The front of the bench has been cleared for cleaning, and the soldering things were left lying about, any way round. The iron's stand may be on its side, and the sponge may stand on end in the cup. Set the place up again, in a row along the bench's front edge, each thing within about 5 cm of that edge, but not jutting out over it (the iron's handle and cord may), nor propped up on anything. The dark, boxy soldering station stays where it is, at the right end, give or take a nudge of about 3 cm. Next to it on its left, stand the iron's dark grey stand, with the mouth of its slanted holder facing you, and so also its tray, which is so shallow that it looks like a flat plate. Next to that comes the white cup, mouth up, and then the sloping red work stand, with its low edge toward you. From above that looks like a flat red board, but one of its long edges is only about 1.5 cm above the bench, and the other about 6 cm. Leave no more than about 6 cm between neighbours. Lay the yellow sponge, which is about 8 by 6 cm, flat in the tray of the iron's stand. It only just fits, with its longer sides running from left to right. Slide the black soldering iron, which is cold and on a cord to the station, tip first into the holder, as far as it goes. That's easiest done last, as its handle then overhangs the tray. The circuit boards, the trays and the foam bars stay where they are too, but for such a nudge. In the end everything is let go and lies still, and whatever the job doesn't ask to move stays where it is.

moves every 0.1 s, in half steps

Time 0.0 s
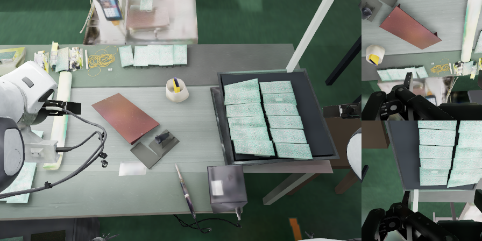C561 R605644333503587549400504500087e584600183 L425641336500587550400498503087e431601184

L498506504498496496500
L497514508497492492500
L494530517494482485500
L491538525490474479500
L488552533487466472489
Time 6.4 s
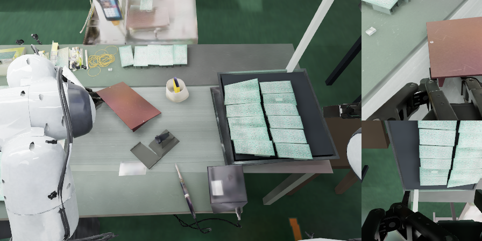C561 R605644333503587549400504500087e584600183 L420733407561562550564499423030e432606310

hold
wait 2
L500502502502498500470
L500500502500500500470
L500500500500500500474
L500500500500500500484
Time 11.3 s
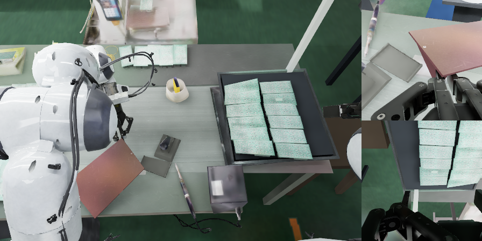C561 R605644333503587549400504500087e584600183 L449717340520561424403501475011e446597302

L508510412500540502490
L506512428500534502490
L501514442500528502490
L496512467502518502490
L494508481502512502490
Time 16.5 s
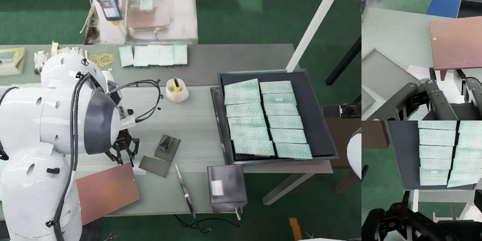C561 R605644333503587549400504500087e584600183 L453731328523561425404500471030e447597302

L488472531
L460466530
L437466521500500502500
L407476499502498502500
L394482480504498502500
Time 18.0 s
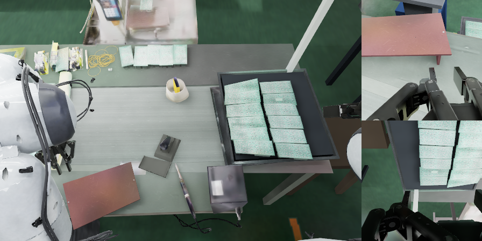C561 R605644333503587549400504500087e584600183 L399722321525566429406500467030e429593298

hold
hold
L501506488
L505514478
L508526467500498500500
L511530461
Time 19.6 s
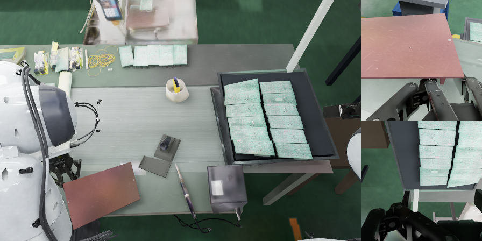C561 R605644333503587549400504500087e584600183 L403734307525565429406499466030e430593298

L502500500500500500469
L502500500500500500469
L502500500500500500474
L500500498500500500483
L498500498500500500493
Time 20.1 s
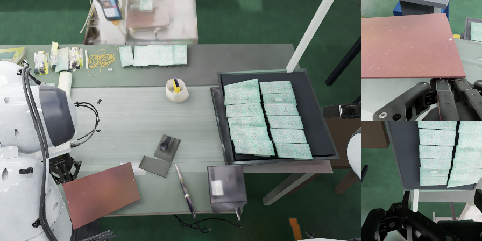C561 R605644333503587549400504500087e584600183 L403734308525565429406500466006e430593298

L498500498500500500493
L498500498500500500493
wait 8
L497500506500504500493
L496500514500508500493
L493498527500516500493
L489498539500520500493
L489496543500518502493
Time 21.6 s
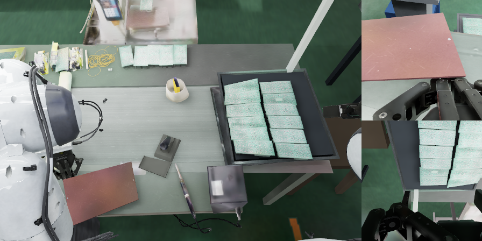C561 R605644333503587549400504500087e584600183 L403733311519565427403500475006e431594299

L491496539500516500493
L493498540500518500493
L493498541500518500493
L495498540500518502493
L497500540500518502493
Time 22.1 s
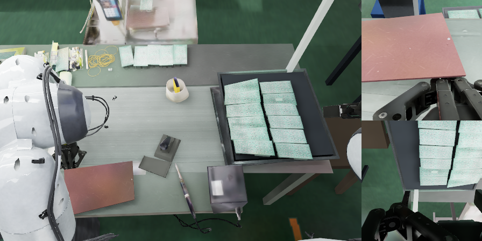C561 R605644333504587549400504500087e584600183 L401734320506565425400500492006e434597303

L498500534500516502493
L499502528500512500493
L500502518
L499502512
L499502510
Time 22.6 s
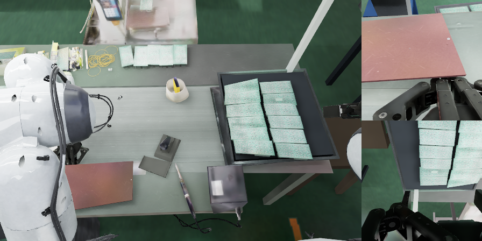C561 R605644333504587549400504500087e584600183 L401734324501565424400500499006e435598304

L499502510
L499502510
L499502508
L499502508
L499502508
L499502508502500500520
L499502508502500500520
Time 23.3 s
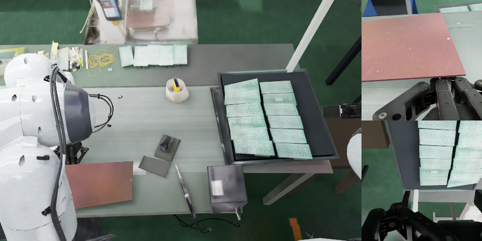C561 R605644333504587549400504500087e584600183 L401734325501566425400500499012e435599304

L499500506502500500519
L504498496498500500510
hold
hold
hold
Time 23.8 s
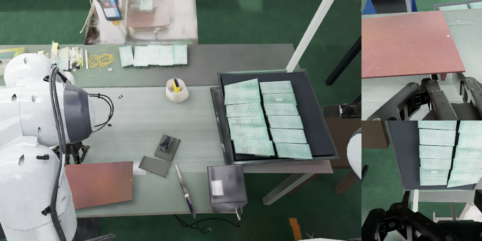C561 R605644333504587549400504500087e584600183 L401734325501566425400500499027e435599304

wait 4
L500494504
L499488510
L499476526
L500470534
L508458553500494502500
L515452564502490504500
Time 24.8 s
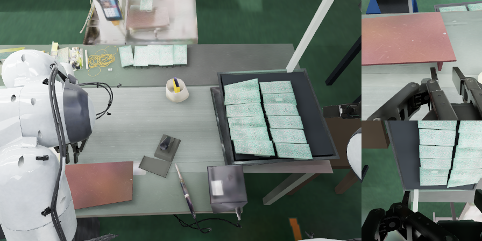C561 R605644333504587549400504500087e584600183 L401727332501566425400499498027e435598304

L547458578507474511511
L575470579510460519511
L597480582512452521508
L601478584511450523500
L603476586512448521511
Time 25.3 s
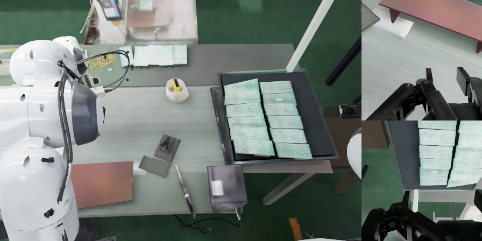C561 R605644333504587549400504500087e584600183 L420718353514574434409484462038e439599304

L603478582514448522511
L603480584513450524508
L603480582513450524500
L605480585513450524511
L603482584514448522511
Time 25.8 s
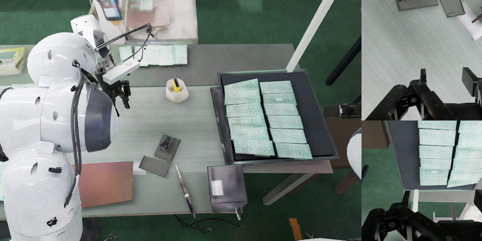C561 R605644333504587549400504500087e584600183 L449712378524586456447473420057e447597302

L601480582514448522508
L601482584513450524500
L601482584513450524511
L603484584513450524511
L599484584513450524509
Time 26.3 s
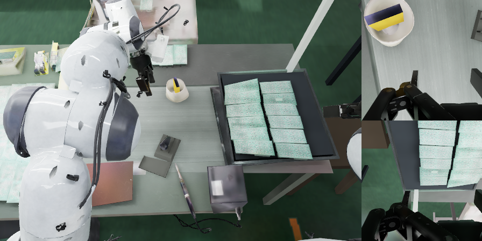C561 R605644333503587549400504500087e584600183 L476706399520596478496478402072e457600301

L597482584511450523500
L584486574510458521512
L569490564508464519512
L541494543505476513511
L529494528503486508500
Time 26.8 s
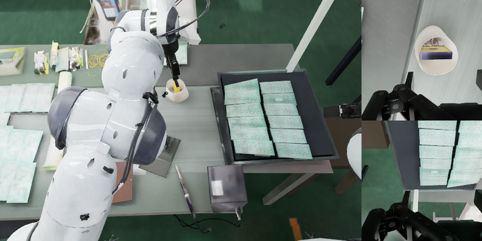C561 R605644333504587549400504500087e584600183 L495703414509599490530488405084e467609305

L509496511502492502500
L502500504
hold
hold
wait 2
L504512500500504502500
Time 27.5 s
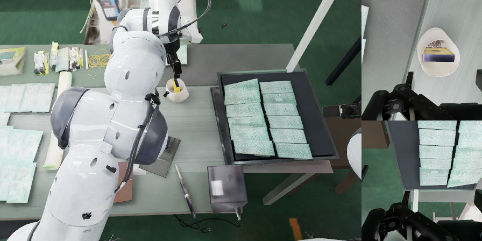C561 R605644333504587549400504500087e584600183 L496703415508599491532489406083e468611306

L506522499499506506500
L510540499501508512500
L514548500500510514500
L510548499501506510490
L502544500500502504490
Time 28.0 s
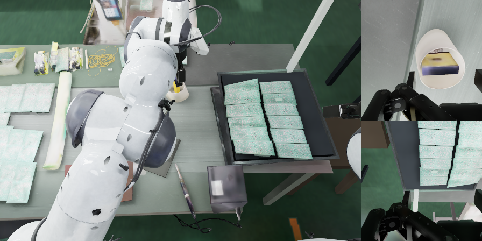C561 R605644333504587549400504500087e584600183 L499712414500600490526491404081e472616307

L496538500500500500493
L498536498
L502526498
L502516500
L502506500
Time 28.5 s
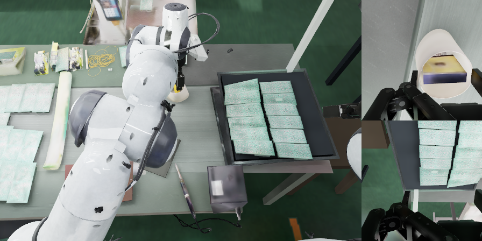C561 R605644333504587549400504500087e584600183 L498720414500600491526491404073e473618308

hold
hold
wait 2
L500500502500500500460
L500500502500500500460
L500500502500500500460
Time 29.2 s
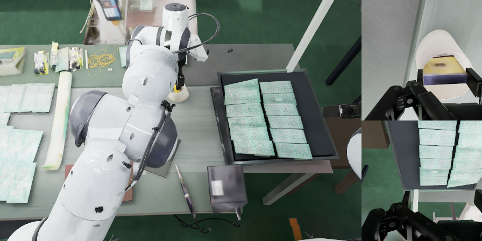C561 R605644333503587549400504500087e584600183 L498720414500600491526491404055e473618308

L500500500500500500460
L500504496500500500460
L500502498500500500460
L500502498500500500460
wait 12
R488504501 L500496498
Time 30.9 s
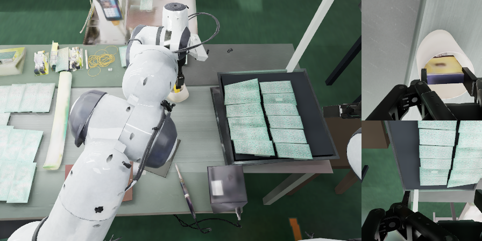C561 R605644333504587549400504500087e584600183 L498720414500600491526491404051e473617308

R475508503498500502500 L500492498
R445518506495500506500 L500474498
R427524508493502507500 L500456498
R400534511491502509500 L498432500
R388538513491502511500 L496422502
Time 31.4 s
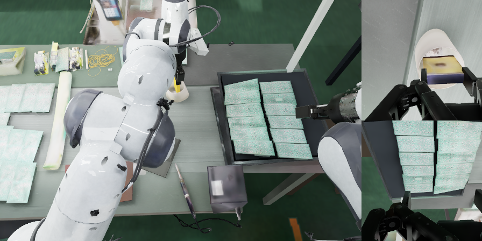C561 R587650334499590543400498501087e586597186 L498710414501600491526491404051e471613306

R378540514491500511500 L494420485501504490490
R378540514491502511500 L490422469504506480490
R378538514489502511500 L479444435508510463490
R430522512493500507500 L484474448507508473490
R430522512495502507500 L482490431508508467490
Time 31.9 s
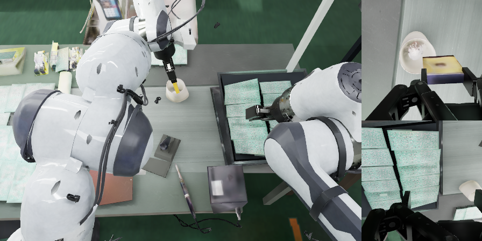C561 R560660337491593536401490502087e589587198 L495697403521597494518490402051e461594293

R406528509493502509500 L485486420511514457490
R366544511489500511500 L473478388513514443490
R373542520489502511500 L461480385513514443490
R383538519488502513500 L476488395515516443490
R376536512491502511500 L482496397514514445490
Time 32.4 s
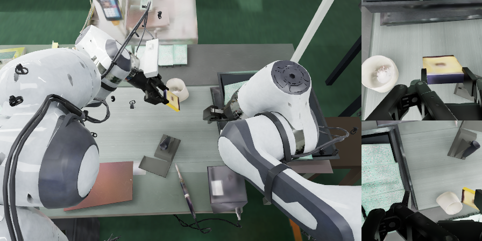C561 R530670339483595527402481505087e586578216 L489693376564577497500496400051e445580278

R376538514491502511500 L478492393512514445490
R379540516491502511500 L478490395512516445490
R379538516488502513500 L477494401512516445490
R398532514491502511500 L481498417509512453490
R414526510493500507500 L486498432508510463490
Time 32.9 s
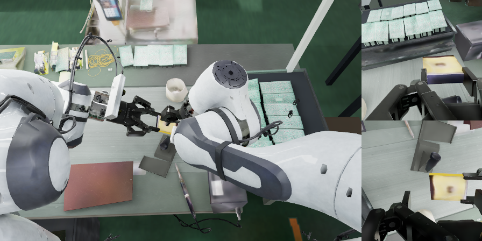C561 R502679342474595519404472508087e579574239 L484693352590543493489507401051e437578273

R445516508496500504500 L493498457507506475490
R463510506 L495498471504504484490
R485502504 L497498488503502492490
R496502502 L500496498
hold
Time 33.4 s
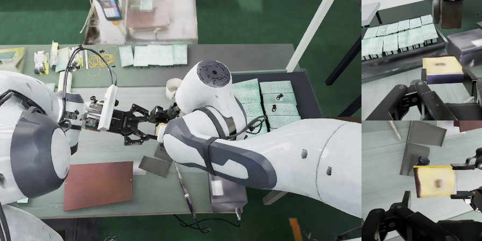C561 R493682343472595517405471509087e577574247 L484693345595531491487513402051e436579276

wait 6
R498510502
R496518504498498500500
R491534507
R489538511
R487540509
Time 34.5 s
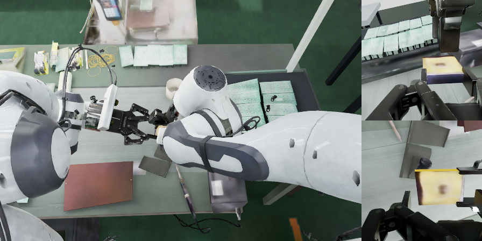C561 R492689344472595516405471508087e576575253 L484692346595530491487513402051e436579276

R487536507
R489532507
R489530507
R491522507
R495512506
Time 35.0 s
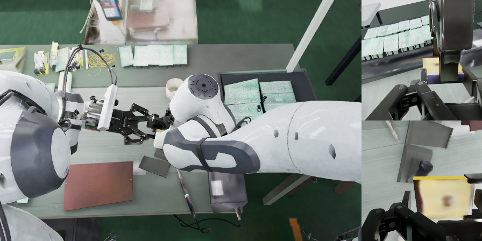C561 R489697346472595516405471508087e575576261 L484692346595530491487513402051e436579276

R498502502500500500460
R500500500500500500460
R500500500500500500460
R500500500500500500460
R502500500500500500460
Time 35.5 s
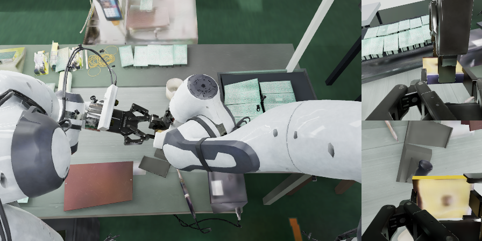C561 R489697346472595517405471508070e575576262 L483693346595531491487513402051e436579276

R502500500500500500460
R502500500500500500460
hold
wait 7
L500500500500500500521
L500500500500500500521
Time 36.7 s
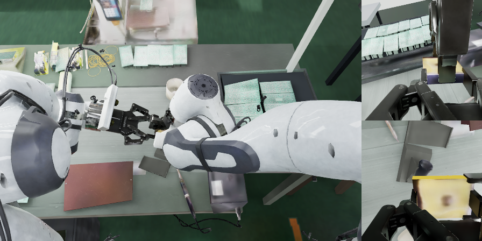C561 R489697346472595517405471508070e575576262 L484692346595530491486513402054e436579276

L500500500500500500521
L498502500500500502514
R494496501 L498506500500500502505
R496498500 L500504500
hold
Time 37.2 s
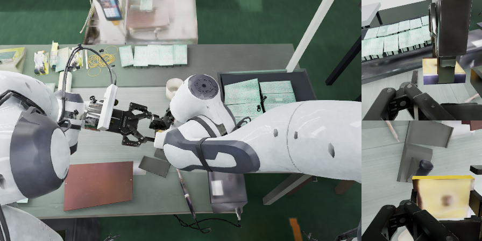C561 R489697346472595517405471508070e575576262 L483692345595530491487513402072e436579276

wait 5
L494498501
L488496503
L470490503
L460486501
R489514491493508493490 L443482506504506502500
R476528481488516484490 L439480509507512505500
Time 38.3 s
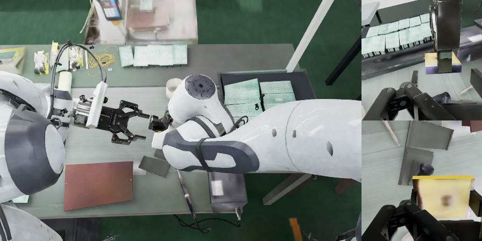C561 R489698345474595515405472511070e574577263 L476691346594532490485514402072e434579276

R457552471481526472490 L443486526517524512500
R452566466476534465490 L451500537524534519500
R461560475479528469490 L460508552529540524500
R475544489484520478490 L460508554530540522500
R498518500495510489490 L456506553530540522500
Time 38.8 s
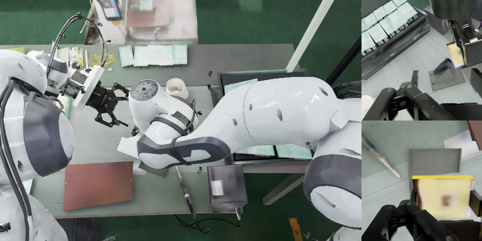C561 R479713337500600499407500537070e565586280 L462690359580554472451532419072e435583284

L456508553530542522500
R502496500 L459508556529542524500
R504498498 L459510558529540524500
L459512556530538522500
L462510554528538521500
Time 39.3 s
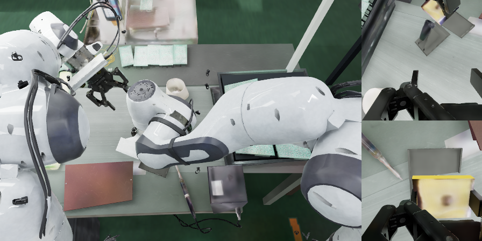C561 R479713337501600500407501537070e564586281 L451693374554577466419537454072e438587291

L468510547524532519500
L475508539520526516500
L481504524513518510500
L484502514507512505500
L491502507504506502500
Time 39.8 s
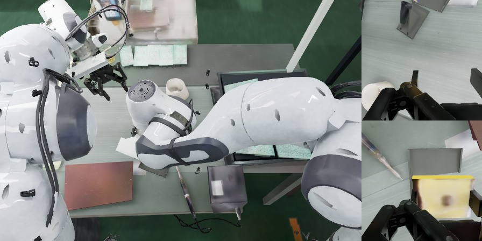C561 R480713337501600500407501537070e564586281 L447694381540586468409533474072e440589293

L496502502
hold
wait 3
R497510492
R492520483
R489540477
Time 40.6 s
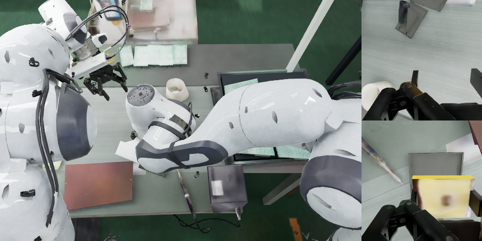C561 R479715334501600500407501537070e563587281 L446694382539587469409532475072e440589293

R487552476
R491564487
R496566498
R500562504
R498554504
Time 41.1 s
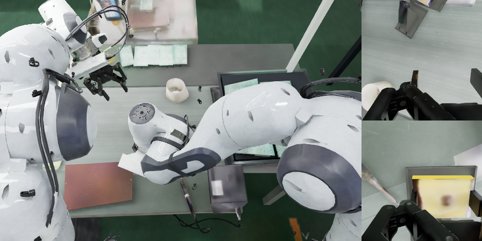C561 R478731332501600500407501537070e559592287 L446694382539587469409532475072e440589293

R496538502
R496530504
R498520504
R498516504
R498508502500502500514
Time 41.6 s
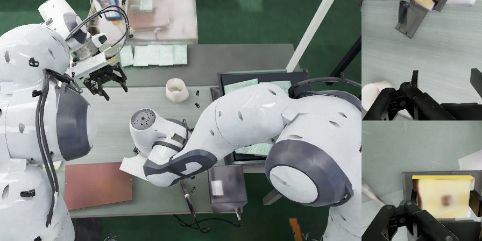C561 R478737332501600500407501538070e556596289 L446694382539587469409532475072e440589293

R498502502500502498513
R498502502500500500513
R498502502500500500508
hold
hold
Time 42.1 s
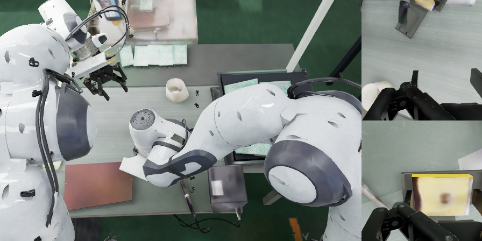C561 R478737332501600500408501538083e556596289 L446694382539587469409532475072e440589293

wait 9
R500492500
R500486500
R502470498
R502458498
R502440496
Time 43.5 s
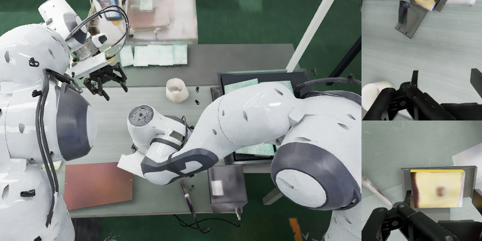C561 R477732332501600501408501538083e557594288 L446694382539587469409532475072e440589293

R502430496
R525436477498482500487
R545448457498466500487
R570472436498456500490
R577484426498450502500
